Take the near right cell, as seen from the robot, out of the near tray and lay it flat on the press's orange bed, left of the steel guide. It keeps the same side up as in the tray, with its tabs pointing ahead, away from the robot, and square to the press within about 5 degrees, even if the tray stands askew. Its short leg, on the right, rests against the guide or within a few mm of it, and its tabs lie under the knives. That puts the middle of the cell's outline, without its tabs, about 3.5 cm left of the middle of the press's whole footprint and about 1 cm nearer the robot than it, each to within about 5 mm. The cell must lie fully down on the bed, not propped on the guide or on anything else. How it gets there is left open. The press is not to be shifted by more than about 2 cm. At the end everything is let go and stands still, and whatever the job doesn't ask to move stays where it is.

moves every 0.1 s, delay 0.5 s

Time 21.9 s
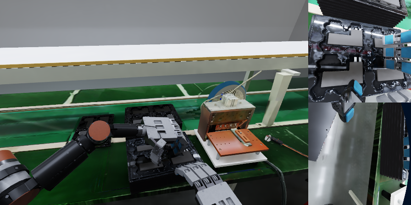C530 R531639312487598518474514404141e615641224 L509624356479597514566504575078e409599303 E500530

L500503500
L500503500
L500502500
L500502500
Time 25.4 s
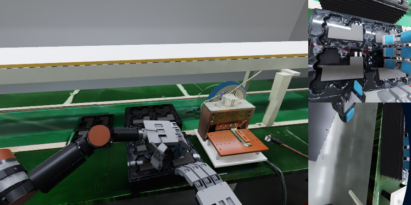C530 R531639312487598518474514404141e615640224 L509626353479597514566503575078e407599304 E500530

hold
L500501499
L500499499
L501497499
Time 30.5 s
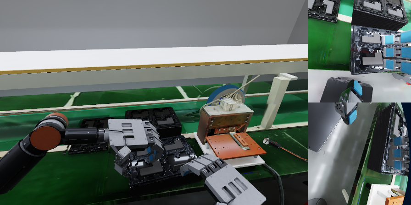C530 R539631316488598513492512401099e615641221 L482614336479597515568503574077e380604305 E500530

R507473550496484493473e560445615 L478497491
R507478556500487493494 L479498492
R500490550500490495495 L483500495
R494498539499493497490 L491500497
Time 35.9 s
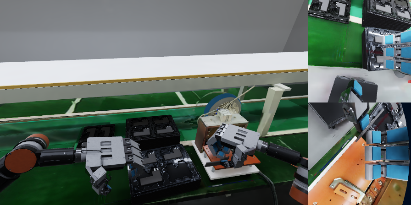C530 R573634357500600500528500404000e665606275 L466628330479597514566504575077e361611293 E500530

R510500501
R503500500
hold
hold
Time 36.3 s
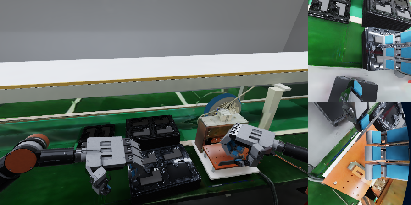C530 R588634359500600499526500403000e671603269 L466628330479597514566504575077e361611293 E500530

R500500501
R499501502
R499501502
R499501502
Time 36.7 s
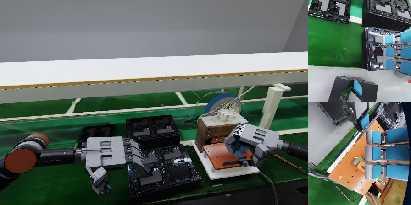C530 R591635359500600499526499403000e672602268 L466628330479597514566504575077e361611293 E500530

R499501502
R499501502
R500501502
R500501502
R499501502
R499501502
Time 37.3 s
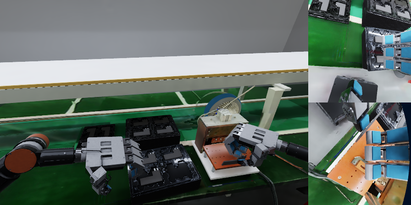C530 R590635360500600500526500403000e671603268 L466628330479597514566504575077e361611293 E500530

R499501502
R499501502
R499501502
R500501502
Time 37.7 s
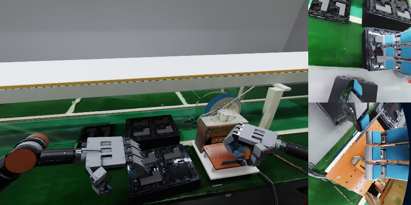C530 R590636361500600500526500403000e671603269 L466628330479597514566504575077e361611293 E500530

R500501502
R499502502
R499502501
R499501501
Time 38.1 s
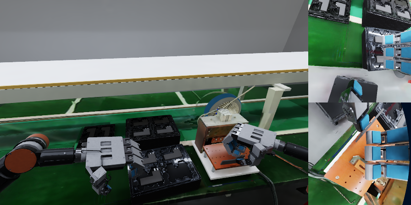C530 R590636361500600500526500403000e670603270 L466628330479597514566504575077e361611293 E500530

R499501502
R499501502
R500501502
R500502502
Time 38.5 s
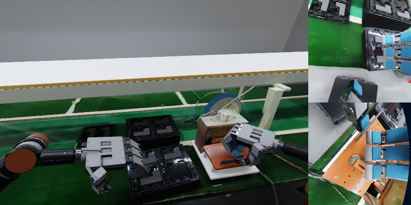C530 R590637362500600500526500403000e670604270 L466628330479597514566504575077e361611293 E500530

R499502502
R499501502
hold
R500502501
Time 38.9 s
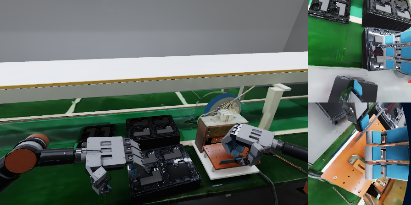C530 R590637363500600500526500403000e669604271 L466628330479597514566504575077e361611293 E500530

R500502500
R500502500
R500502500
R499502500
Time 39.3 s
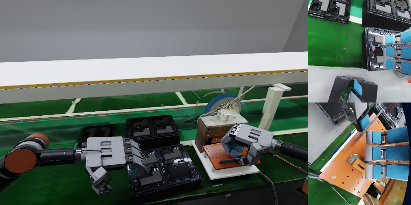C530 R589638363500600499526500403000e669604271 L466628330479597514566504575077e361611293 E500530

R500503500
R500502500
R500502500
hold
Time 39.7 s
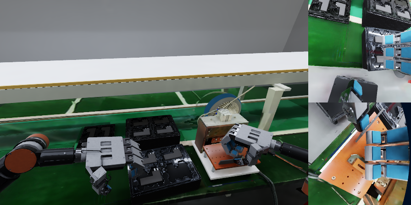C530 R589639364500600500526500403000e668605271 L466628330479597514566504575077e361611293 E500530

R500502501
hold
R500500500
hold
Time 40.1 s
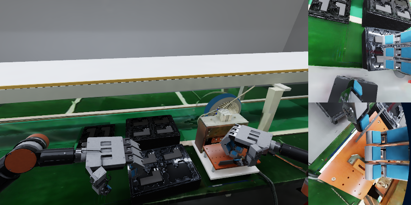C530 R589640363500600500526500403000e668605271 L466628330479597514566504575077e361611293 E500530

hold
hold
R504496497500503500518
R509491494500505500518
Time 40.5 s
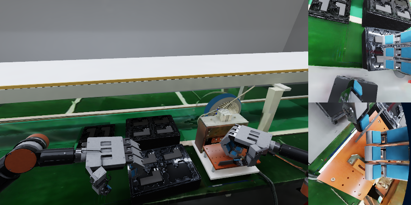C530 R589640364500600500526500403000e668606270 L466628330479597514566504575077e361611293 E500530

R508492498501511500519
R505495504502517499511
R497499504501518499506
R494502505501518499500
R493502506502517498500
R493502507502517497500
R494501504501509499500
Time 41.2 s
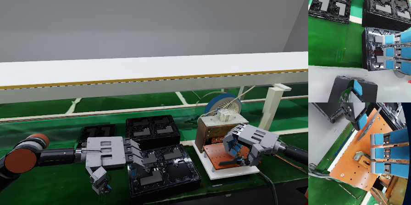C530 R593638364502600501509501400023e667611266 L466628330479597514566504575077e361611293 E500530

R494501503500508499500e486508505
R497502506501513497500e480510508
R495501504501509498500
R496501501500505499500
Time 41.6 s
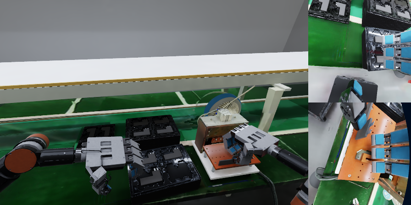C530 R591639367507600503481504402024e658622264 L466628330479597514566504575077e361611293 E500530

R498501500500504500500
R498502497500503500517
R499502495500502499517
R499501495501501498508
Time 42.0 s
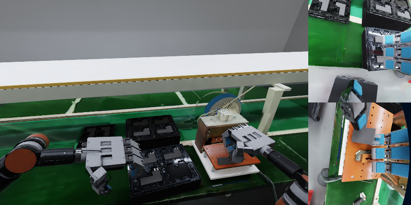C530 R590639369510600502468505405024e650627265 L466628330479597514566504575077e361611293 E500530

R499500495501500499520
R500500495500500499520
R501500495500500499510
R500500496
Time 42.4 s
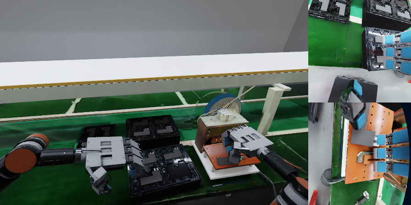C530 R589640368511599502463506407039e647629265 L466628330479597514566504575077e361611293 E500530

R500500496
R500499497
R500499498
R500499498500500499519
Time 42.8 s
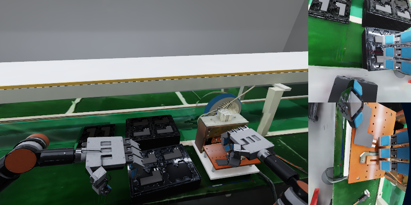C530 R589640366513599503463507407057e647630264 L466628330479597514566504575077e361611293 E500530

R500499497500500499519
R500499497500500500510e496503497
R500499498e496504496
R500499498
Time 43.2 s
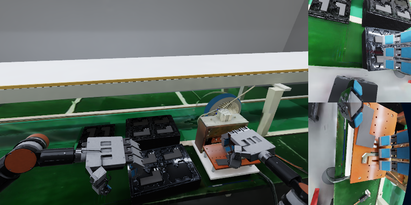C530 R589640365513599503464507407057e647630263 L466628330479597514566504575077e361611293 E500530

R500499498
R500499498
R501499498
R501499497
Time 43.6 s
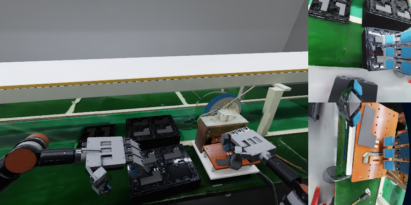C530 R589640363514599503464508407075e646630263 L466628330479597514566504575077e361611293 E500530

R500499497
hold
hold
hold
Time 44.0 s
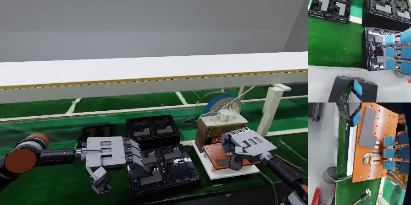C530 R589640363514599503464508407075e646631262 L466628330479597514566504575077e361611293 E500530

hold
hold
R498500497500500501521
R496500494501500501521
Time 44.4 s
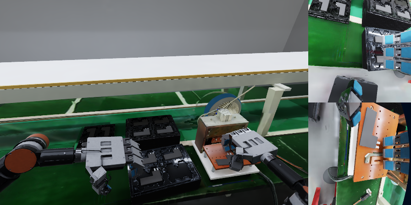C530 R589640362514599503464508407075e646631261 L466628330479597514566504575077e361611293 E500530

R493500490501501502526
R491500487501501503518
R488501483502500504523
R487502480502501504517
R485504476502501504508
R483504474503501505500
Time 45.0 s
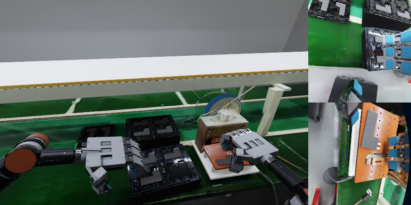C530 R588640359512599504463508407103e645632258 L466628330479597514566504575077e361611293 E500530

R484507472504502507500
R485509471505503508500
R489514474505504506500
R490516477505504505500
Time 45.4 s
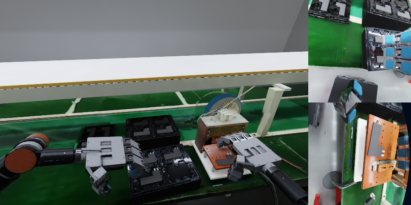C530 R582640351506600507461509408125e641636249 L466628330479597514566504575077e361611293 E500530

R493514484504503504500e494499473
R496512490502502503500e496499483
R498509494
R499506497
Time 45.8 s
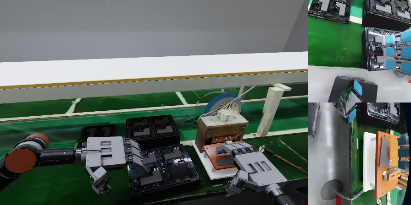C530 R576643340495599516456512411126e636639234 L466628330479597514566504575077e361611293 E500530

R499503499
hold
hold
hold
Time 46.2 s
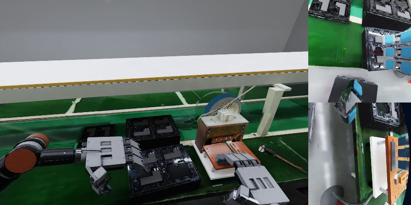C530 R574648335491598520452513413127e635639225 L466628330479597514566504575077e361611293 E500530

R500501500
R500502500
hold
R500501500
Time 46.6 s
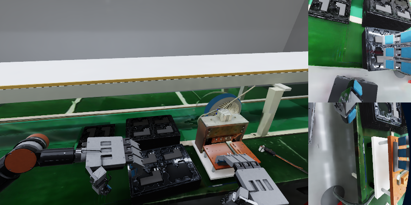C530 R574648334491598520452513413127e635639225 L466628330479597514566504575077e361611293 E500530

R500502500
hold
hold
hold
hold
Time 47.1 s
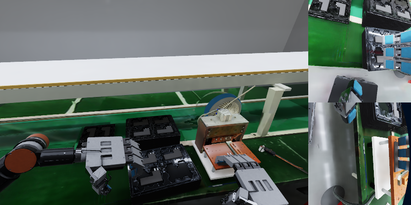C530 R573649334491598520452513413127e635639225 L466628330479597514566504575077e361611293 E500530

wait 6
R502500505500498500500
R504500511500496500500
R506500513500496500500
R506499513500496500500
R504499508
R504499507501498499500
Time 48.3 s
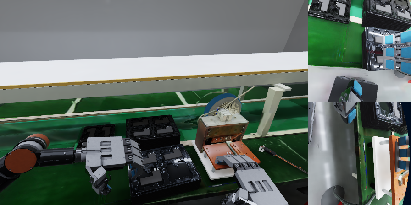C530 R573650335491598520453513413128e636639226 L466628330479597514566504575077e361611293 E500530

R504500509500497500500
R504500509500497500500
R502500508
R501500508
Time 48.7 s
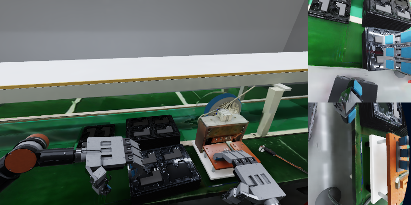C530 R575650339489598519458513410129e640638230 L466628330479597514566504575077e361611293 E500530

R501499507
R500499506
R500500506
R500500506
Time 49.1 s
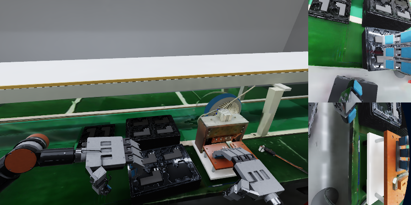C530 R576650343489598519462513408129e643637233 L466628330479597514566504575077e361611293 E500530

R500500505
R500499505
R500499504
R500500504
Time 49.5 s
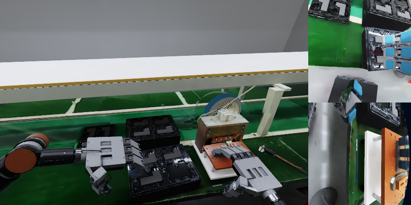C530 R577650346489598519462513408129e643637236 L466628330479597514566504575077e361611293 E500530

R500500503
R501499502
R501499502
R500500503
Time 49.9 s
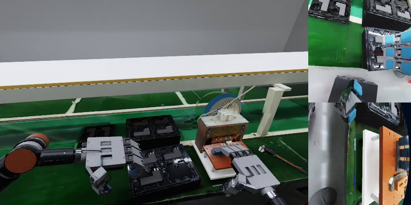C530 R577650348489598519462513408129e643637238 L466628330479597514566504575077e361611293 E500530

R500500503
R500500503
R500499502
R500499502
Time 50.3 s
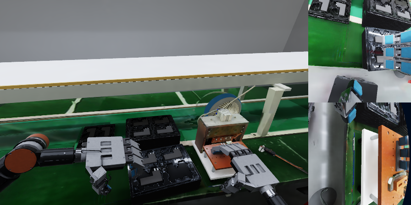C530 R577650349489598519462513408129e643637239 L466628330479597514566504575077e361611293 E500530

R500500503
R500500503
R500499502
R500499502
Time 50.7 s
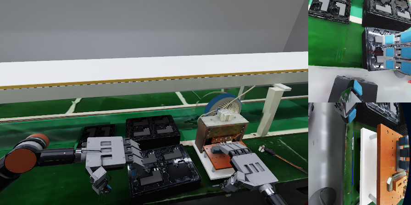C530 R577650350489598519462513408130e643637240 L466628330479597514566504575077e361611293 E500530

R500500502
hold
hold
hold
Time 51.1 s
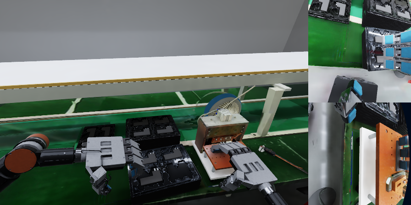C530 R577650351489598519462513408129e642637240 L466628330479597514566504575077e361611293 E500530

hold
hold
hold
hold
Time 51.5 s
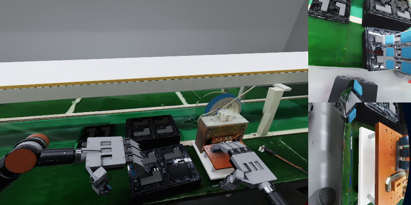C530 R577650352489598519462513408129e643637241 L466628330479597514566504575077e361611293 E500530

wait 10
R501500500
R502500500500499500500
R503500500500498500500
R503500500
R503500500500498500500
R503499500
R503500500500499499500
R502500499500498500500
R503499500
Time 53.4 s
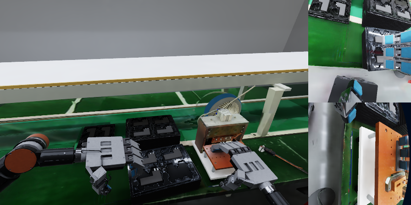C530 R577650351488598519464513408129e644637241 L466628330479597514566504575077e361611293 E500530

R503500500
R501500500
R502500500
hold
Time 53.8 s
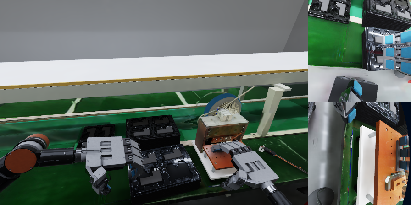C530 R579650351487598518466513407130e647635241 L466628330479597514566504575077e361611293 E500530

hold
hold
hold
hold
